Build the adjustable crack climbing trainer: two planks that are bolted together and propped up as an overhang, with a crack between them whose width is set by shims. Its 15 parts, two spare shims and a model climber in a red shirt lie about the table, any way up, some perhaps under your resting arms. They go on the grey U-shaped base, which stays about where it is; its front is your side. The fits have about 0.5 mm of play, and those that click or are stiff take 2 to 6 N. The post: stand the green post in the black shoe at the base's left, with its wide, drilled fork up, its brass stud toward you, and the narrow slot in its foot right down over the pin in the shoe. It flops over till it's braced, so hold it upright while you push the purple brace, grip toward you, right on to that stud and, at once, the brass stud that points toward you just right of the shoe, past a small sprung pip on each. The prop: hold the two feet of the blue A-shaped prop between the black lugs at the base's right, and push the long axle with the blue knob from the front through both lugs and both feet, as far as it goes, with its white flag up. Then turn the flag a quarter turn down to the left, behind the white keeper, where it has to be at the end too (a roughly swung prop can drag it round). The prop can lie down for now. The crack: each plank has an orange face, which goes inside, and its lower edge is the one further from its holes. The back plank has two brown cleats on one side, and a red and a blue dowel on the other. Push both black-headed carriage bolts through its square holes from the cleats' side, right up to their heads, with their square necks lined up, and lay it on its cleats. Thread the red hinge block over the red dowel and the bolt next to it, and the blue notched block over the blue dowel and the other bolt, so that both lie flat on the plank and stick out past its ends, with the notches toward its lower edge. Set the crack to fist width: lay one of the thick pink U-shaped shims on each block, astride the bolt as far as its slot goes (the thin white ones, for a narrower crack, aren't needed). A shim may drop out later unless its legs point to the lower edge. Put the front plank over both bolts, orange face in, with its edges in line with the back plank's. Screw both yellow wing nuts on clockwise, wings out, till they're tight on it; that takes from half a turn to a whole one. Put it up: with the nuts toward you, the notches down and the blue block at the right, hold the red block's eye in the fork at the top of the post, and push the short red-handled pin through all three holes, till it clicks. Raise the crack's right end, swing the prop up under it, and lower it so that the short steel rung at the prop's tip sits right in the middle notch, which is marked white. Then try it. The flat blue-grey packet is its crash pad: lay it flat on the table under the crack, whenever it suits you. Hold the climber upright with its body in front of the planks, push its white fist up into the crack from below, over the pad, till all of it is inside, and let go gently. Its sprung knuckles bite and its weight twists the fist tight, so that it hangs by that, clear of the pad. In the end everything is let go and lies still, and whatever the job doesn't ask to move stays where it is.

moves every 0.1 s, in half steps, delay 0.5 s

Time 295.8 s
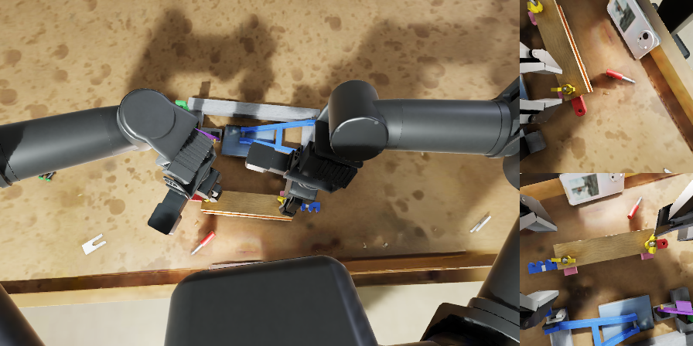C572 R518676298477597503526503597079e601596288 L470676297496600496412499548038e409589275

R502506496503496516500 L501580442477522514500
R500506498504496518500 L502562450479520512500
R500508498502496518500 L501538466485514509500
R503512494503496516500 L500524474490510505500e518540502
